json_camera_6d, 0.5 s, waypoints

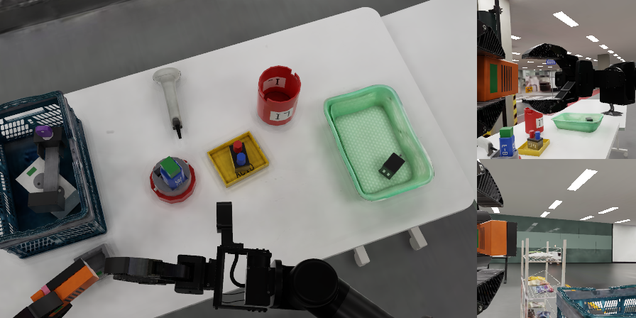R -210 184 865, -100 -8 -3, -5 34 94, 73. L -293 233 843, 76 -61 25, -5 33 94, 48. Camera 1166, 0 -36 -93
{"right": {"position": [-0.210, 0.184, 0.865], "rotation": [0.064, -0.938, 0.340, -0.051, 0.338, 0.940], "gripper": 0.073}, "left": {"position": [-0.293, 0.233, 0.843], "rotation": [0.654, 0.723, -0.223, -0.047, 0.333, 0.942], "gripper": 0.048}}

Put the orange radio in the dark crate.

{"right": {"position": [-0.259, 0.181, 0.864], "rotation": [0.074, -0.936, 0.345, -0.042, 0.342, 0.939], "gripper": 0.074}, "left": {"position": [-0.293, 0.233, 0.843], "rotation": [0.654, 0.723, -0.223, -0.047, 0.334, 0.942], "gripper": 0.004}}
